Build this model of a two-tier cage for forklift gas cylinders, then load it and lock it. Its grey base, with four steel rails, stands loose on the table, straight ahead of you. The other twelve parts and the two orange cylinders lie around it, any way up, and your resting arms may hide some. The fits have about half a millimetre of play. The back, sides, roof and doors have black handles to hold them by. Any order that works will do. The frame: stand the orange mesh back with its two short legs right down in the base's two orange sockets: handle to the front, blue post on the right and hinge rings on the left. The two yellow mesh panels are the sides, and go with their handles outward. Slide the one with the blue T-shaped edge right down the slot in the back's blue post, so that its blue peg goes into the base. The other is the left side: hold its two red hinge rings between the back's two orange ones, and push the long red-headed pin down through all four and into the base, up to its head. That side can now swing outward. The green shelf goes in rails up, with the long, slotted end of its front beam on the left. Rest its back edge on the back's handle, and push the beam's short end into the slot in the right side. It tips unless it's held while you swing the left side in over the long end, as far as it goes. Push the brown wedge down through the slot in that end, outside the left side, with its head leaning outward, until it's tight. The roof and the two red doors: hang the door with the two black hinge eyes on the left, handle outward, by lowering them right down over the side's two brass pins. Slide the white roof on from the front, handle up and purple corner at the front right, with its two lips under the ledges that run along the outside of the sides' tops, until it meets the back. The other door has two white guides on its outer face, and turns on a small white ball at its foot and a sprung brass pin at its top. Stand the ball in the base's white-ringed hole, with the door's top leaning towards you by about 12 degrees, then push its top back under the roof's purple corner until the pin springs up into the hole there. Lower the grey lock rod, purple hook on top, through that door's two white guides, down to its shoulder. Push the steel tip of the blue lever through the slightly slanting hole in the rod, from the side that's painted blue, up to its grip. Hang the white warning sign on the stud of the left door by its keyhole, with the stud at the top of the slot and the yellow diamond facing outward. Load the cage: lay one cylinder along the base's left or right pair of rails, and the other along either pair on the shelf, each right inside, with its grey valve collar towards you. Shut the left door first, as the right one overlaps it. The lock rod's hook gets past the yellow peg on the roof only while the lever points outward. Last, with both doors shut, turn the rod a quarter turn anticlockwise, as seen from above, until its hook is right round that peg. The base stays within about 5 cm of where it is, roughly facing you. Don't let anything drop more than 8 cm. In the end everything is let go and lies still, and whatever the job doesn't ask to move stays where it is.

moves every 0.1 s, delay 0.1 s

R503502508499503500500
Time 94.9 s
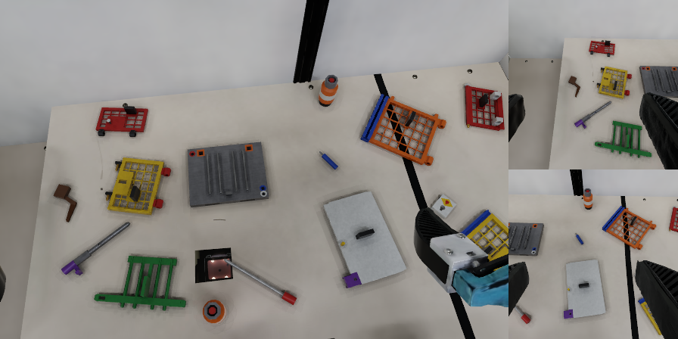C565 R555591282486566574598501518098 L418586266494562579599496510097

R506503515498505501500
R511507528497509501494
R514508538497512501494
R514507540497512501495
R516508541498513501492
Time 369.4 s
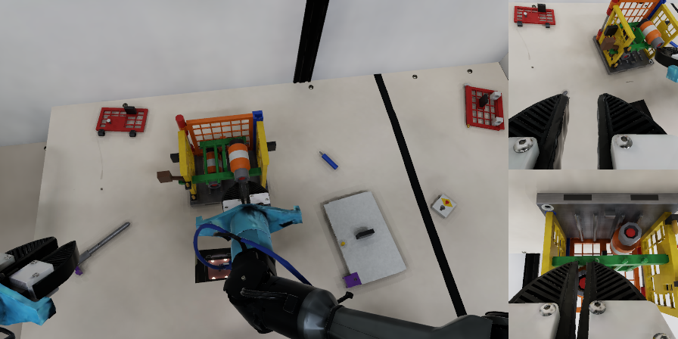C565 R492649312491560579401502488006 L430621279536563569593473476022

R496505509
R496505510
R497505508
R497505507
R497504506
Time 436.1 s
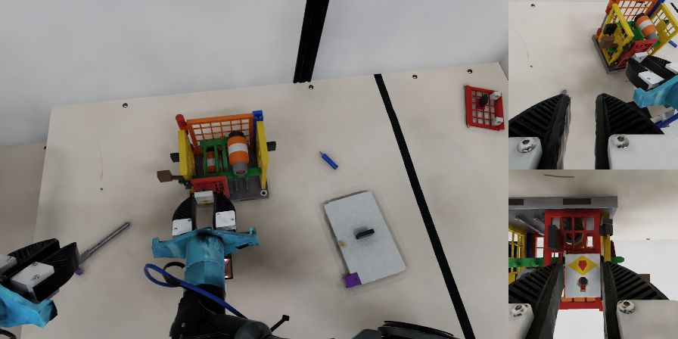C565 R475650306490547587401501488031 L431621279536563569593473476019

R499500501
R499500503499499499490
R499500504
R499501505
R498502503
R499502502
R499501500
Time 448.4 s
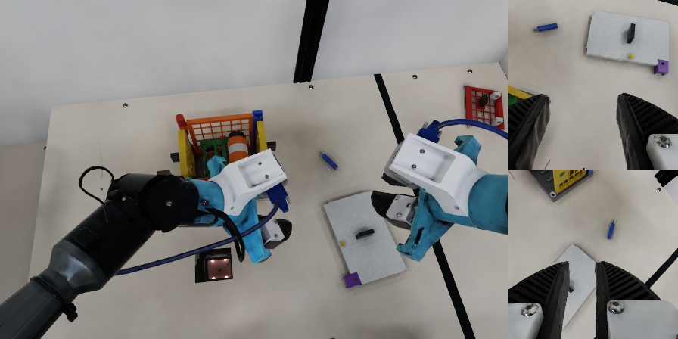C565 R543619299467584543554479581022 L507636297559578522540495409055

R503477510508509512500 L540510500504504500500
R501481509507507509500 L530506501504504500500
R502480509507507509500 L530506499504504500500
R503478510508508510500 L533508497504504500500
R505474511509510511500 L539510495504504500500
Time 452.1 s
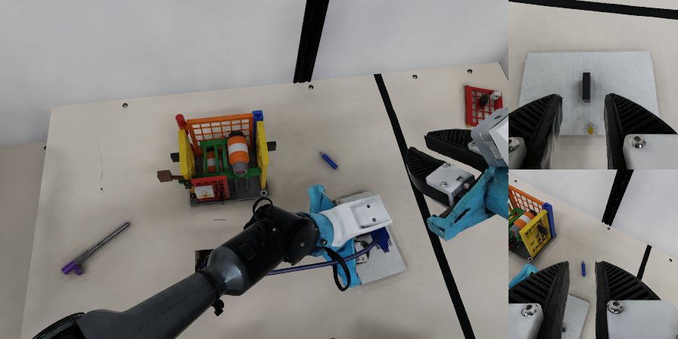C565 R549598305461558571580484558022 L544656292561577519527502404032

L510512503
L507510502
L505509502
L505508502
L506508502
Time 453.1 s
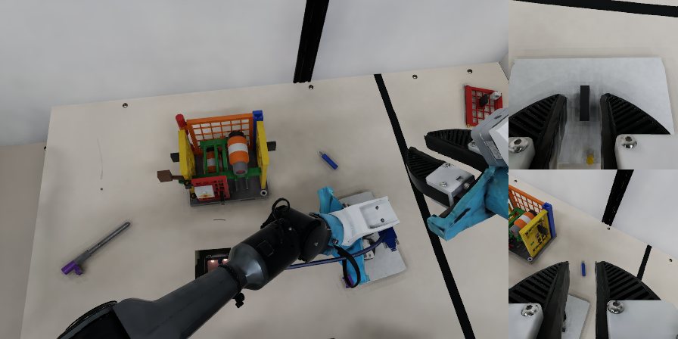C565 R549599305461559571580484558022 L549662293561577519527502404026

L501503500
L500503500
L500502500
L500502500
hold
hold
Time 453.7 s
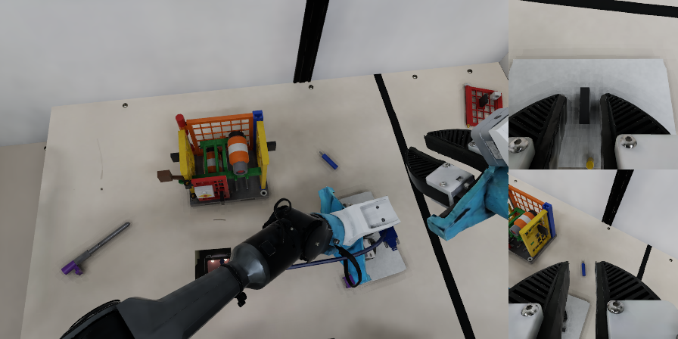C565 R549599305461559571580484558022 L550663294561577519528501404026

hold
L500500500500500500474
L500500500500500500474
L500500500500500500487
L500500500500500500492
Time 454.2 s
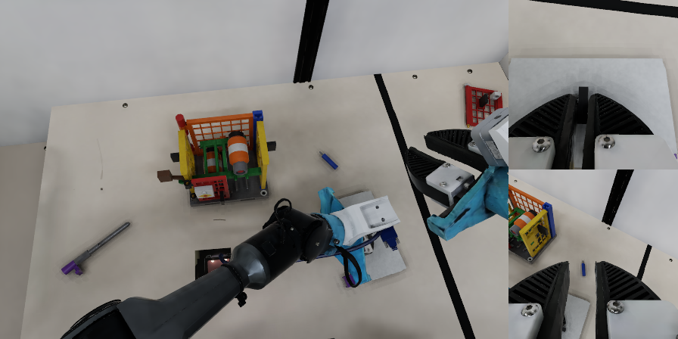C565 R549599305461559571580484558022 L550663294561577519528501404008

L500500500500500500492
L500500500500501500492
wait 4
L499495499
L499489499
L496480495498498501492
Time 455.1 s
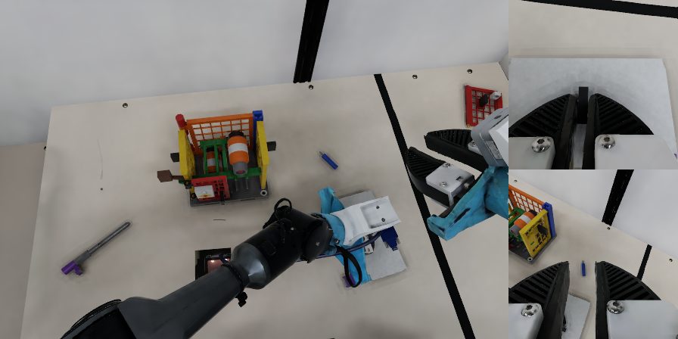C565 R549599305461559571580484558022 L550663293561577518527501404008

L494471491497497502492
L488467482495492503492
L484465474493489504492
L479467471492486505492
L473474469491484507492
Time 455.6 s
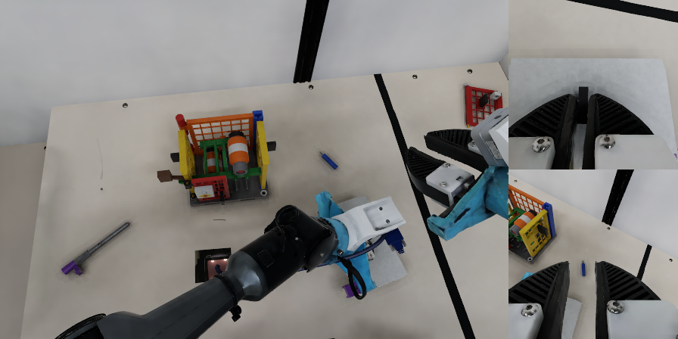C565 R549599305461559571580484558022 L545654287554582518537496407008

L468478473493481508492
L465479476494479508492
L463479485497477506492
L461480492498476505492
L459484504500475505492
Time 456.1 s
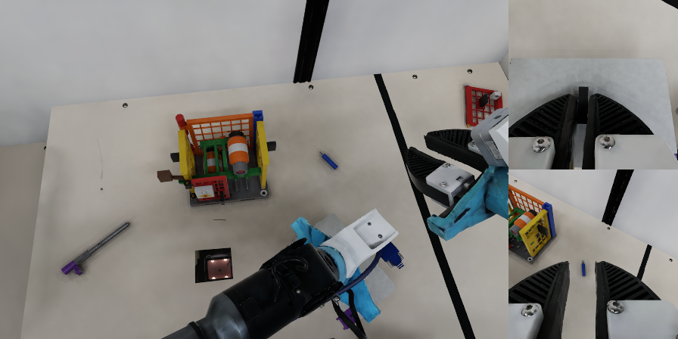C565 R549599305461559571580484558022 L534648278540589523559494419008

L457486512501474504492
L457488516502474504492
L457487518503474503492
L457486519505474502492
L457485519506474501492
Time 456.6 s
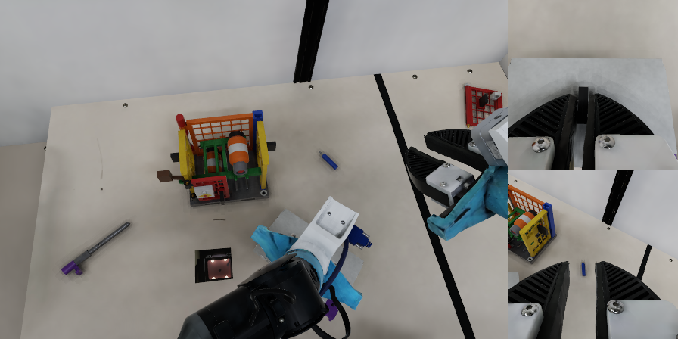C565 R549599305461559571580484558022 L519645282524590535583500444008

L457483519507474500492
L457482520508474500492
L457480520509475499492
L457479520509475498492
L457478519510475498492
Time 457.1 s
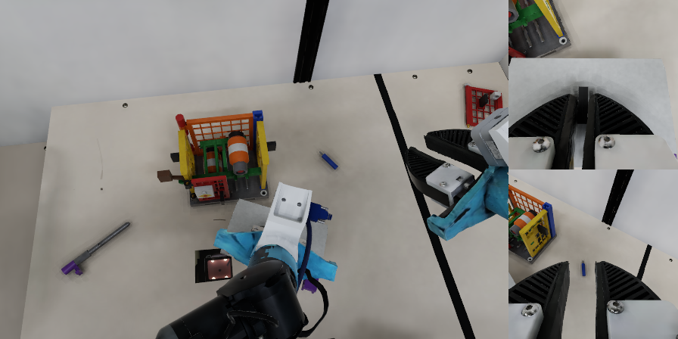C565 R549599305461559571580484558022 L505640289510587549596504474008

L458478518511476497492
L468483513509483498492
L471484513508485498492
L474484512508486498492
L474485512508486498492
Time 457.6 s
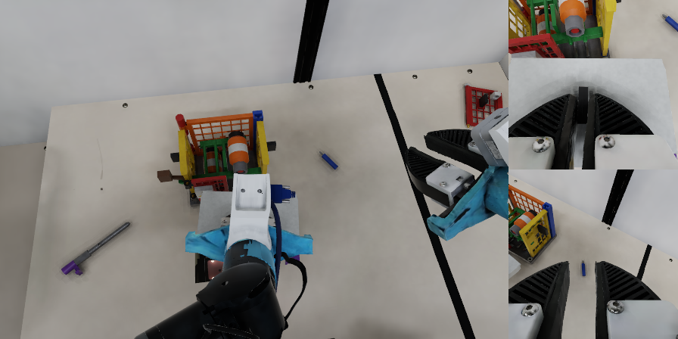C565 R549599305461559571580484558022 L493634294498581559600502500008

L478487509506490499492
L482491511505492500492
L484494511504494500492
L485495512504494500492
L486496512504495500492
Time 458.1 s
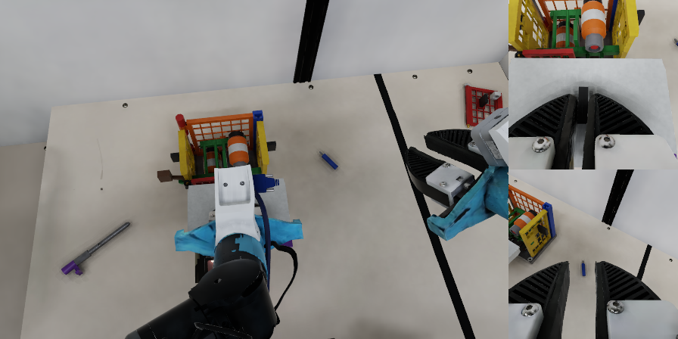C565 R549599305461559571580484558022 L489632297495578562600499509008

L487497510504496501492
L489499509503497501492
L492500510502498501492
L494501510
L495500508
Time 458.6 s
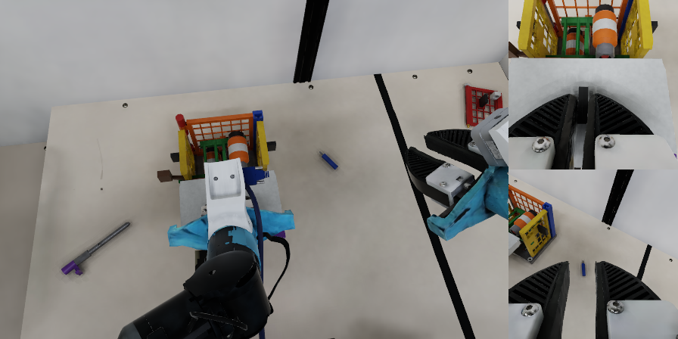C565 R549599305461559571580484558022 L486633300492577563599500513008

L497498506
L497497505
L497497505
L497497505
L497497504
L497497503
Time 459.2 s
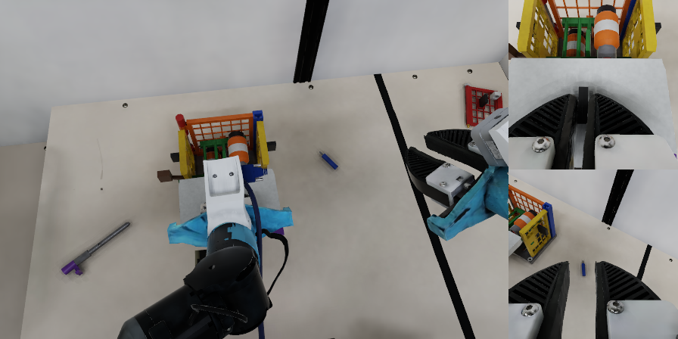C565 R549599305461559571580484558022 L486633301492577563599500513008

L498498502
L499499501
hold
hold
hold
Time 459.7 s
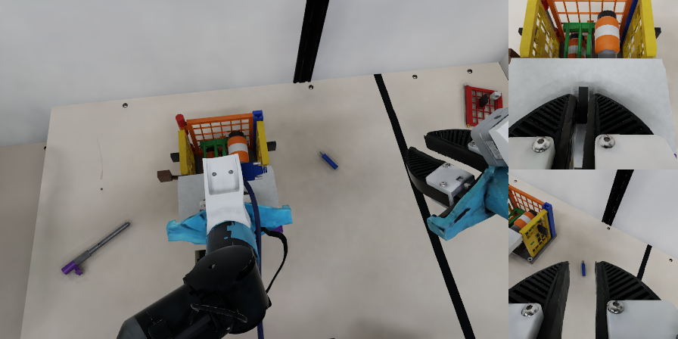C565 R549599305461559571580484558022 L486633302492576564599500513008

L499499501501500499492
L499498502
L499497502
L499496501
L500497502
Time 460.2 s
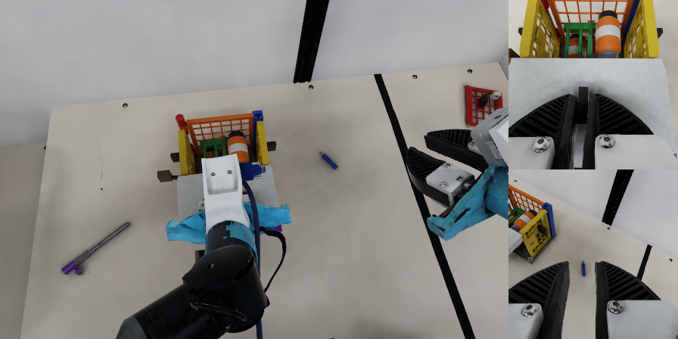C565 R549599305461559571580484558022 L485633302492576565599500513008

L500497502
L500497504
L500497505
L501497506
L501497507
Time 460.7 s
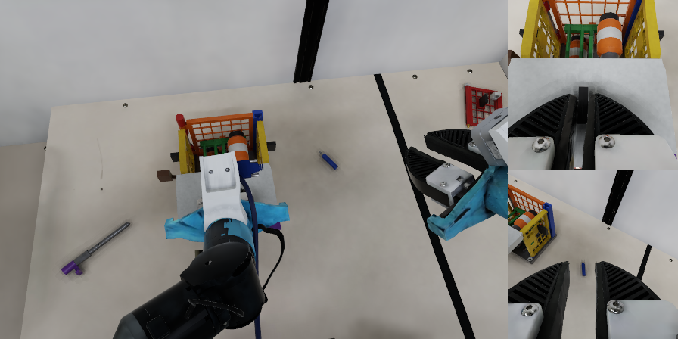C565 R549599305461559571580484558022 L485633303492576565599500513008

L501497508
L501497509
L501498510
L500498510
L501499509
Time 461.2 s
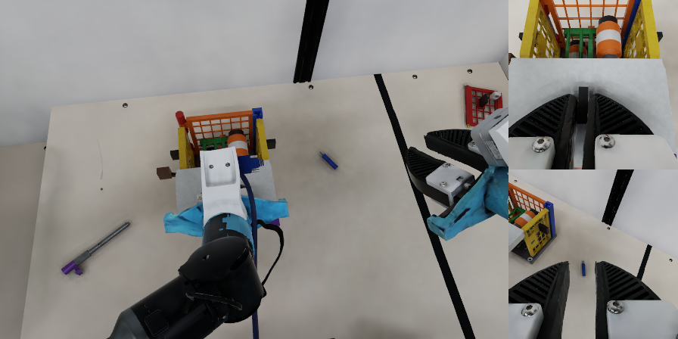C565 R549599305461559571580484558022 L484632305492575565599500512008

L501501508
L501501507
L501502506
L501503506
L501503505
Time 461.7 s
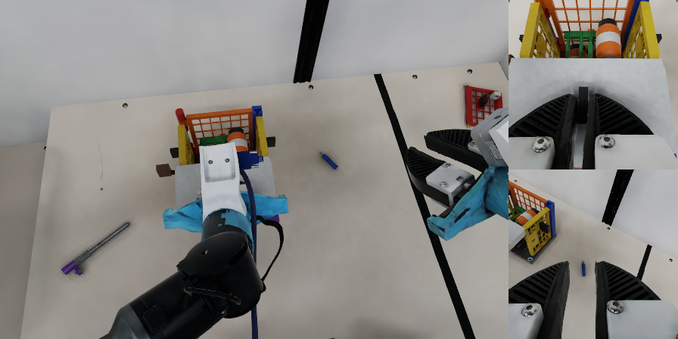C565 R549599305461559571580484558022 L484631306492575566599500512008

L501503505
L501503504
L501504503
L501499499
L501499496
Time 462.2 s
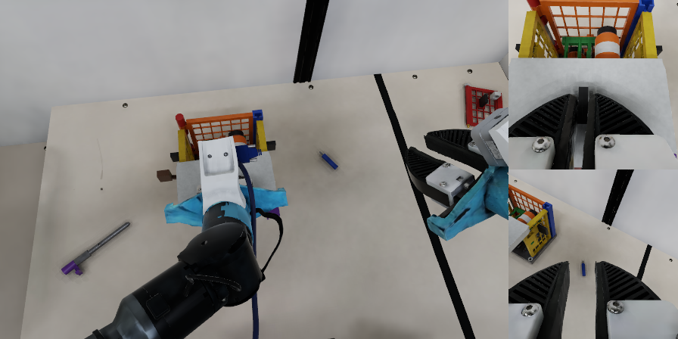C565 R549599305461559571580484558022 L484632308493575565599499513008

L501499496
L500499497
L499499498
L499499498
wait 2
L500499501
L499499504
L499499507
L499499510
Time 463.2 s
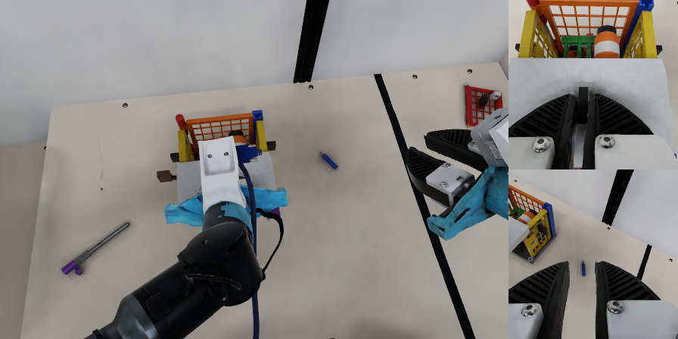C565 R549599305461559571580484558022 L485632308493576565599499513008

L498499511
L497500511
L498500511
L498500512
L499500512
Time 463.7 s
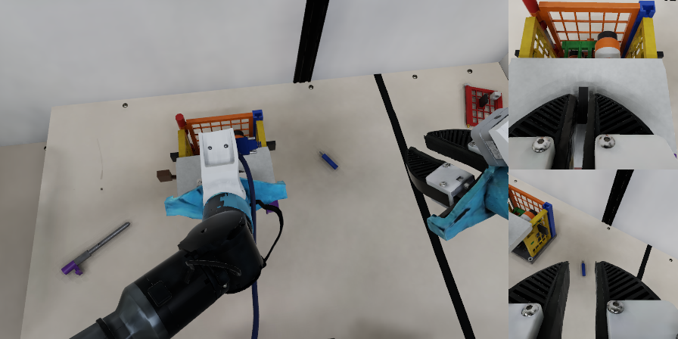C565 R549599305461559571580484558022 L484632311492576565599499513008

L499500512
L499500513
L499500513
L499500513
L499500512
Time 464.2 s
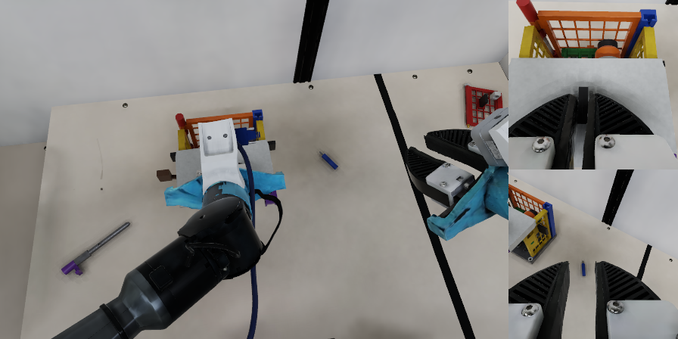C565 R549599305461559571580484558022 L484632314492576564599499514008

L499500513
L499500513
L499500513
L499500513
L499500513
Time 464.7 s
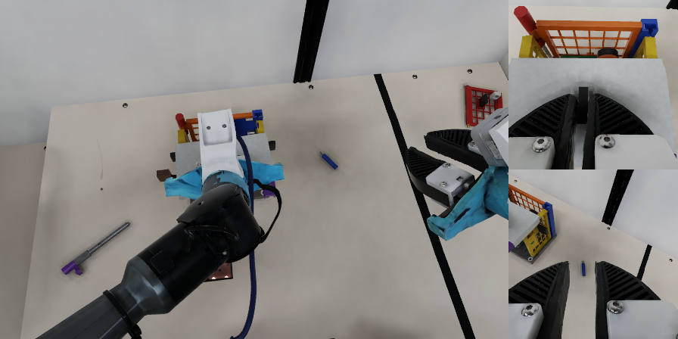C565 R549599305461559571580484558022 L483632318492576564599500514008

L498500513
L498500513
L499500513
L498500513
L498500513
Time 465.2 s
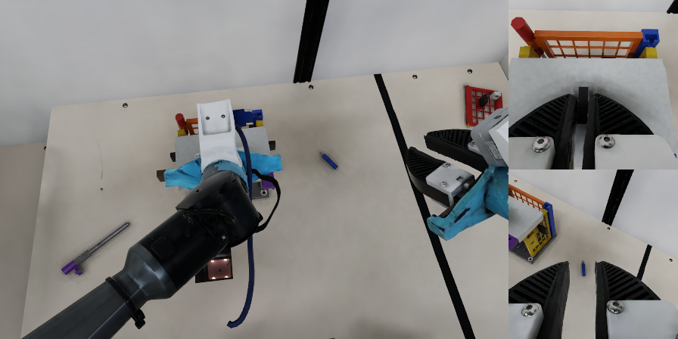C565 R549599305461559571580484558022 L483632321492576564599499513008

L498500513
L498500512
L498499510
L497499509502500500492
L498499508
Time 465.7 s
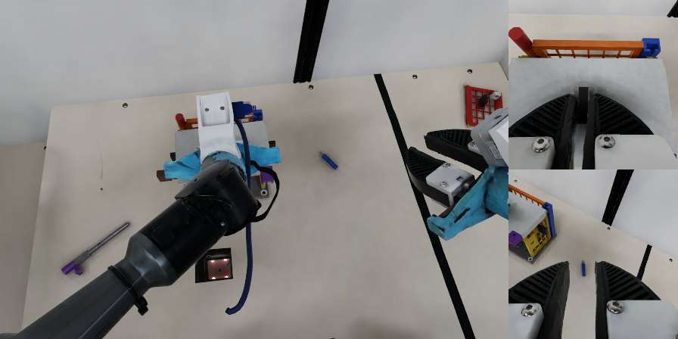C565 R549599305461559571580484558022 L482632324492576564599499513008

L498499507
L498499507
L498499506
L498499506
L498499506
L498499505
L499499504
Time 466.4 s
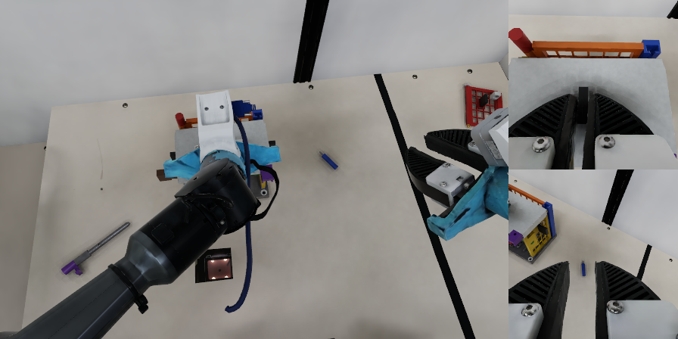C565 R549599305461559571580484558022 L482632324492576564599499513008

L499499504
L500500500500500500492
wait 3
L499499500500501500492
L498499500
L497498502
L496498503
L497499503
L498500503
L498500502
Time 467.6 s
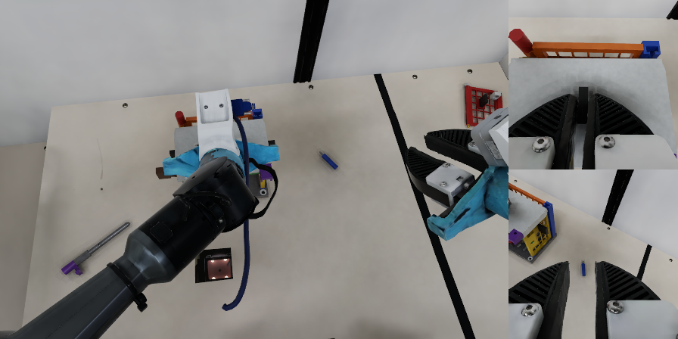C565 R549599305461559571580484558022 L482632325492576565599500512008

L497500502
L497500502
L496499501
L496499501
L497499501
L498499501
L498499501
L498500502
L499500502
L497499504
L496498505
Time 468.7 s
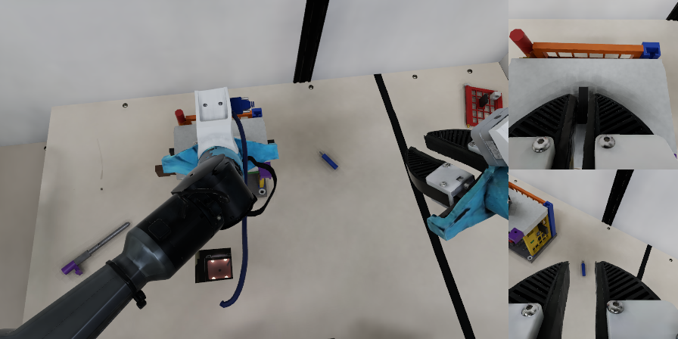C565 R549599305461559571580484558022 L482632326493576565599500512008

L496499504
L497499502
L497499502
L497499502
L498499501
